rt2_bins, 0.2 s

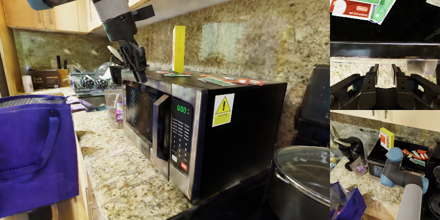R 652 -39 295, 40 -6 -92, -24 -97 -4, 24. Camera 323 -449 349, 70 66 -28, 69 -72 3

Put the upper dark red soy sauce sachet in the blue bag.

0 149 117 135 141 122 168 123
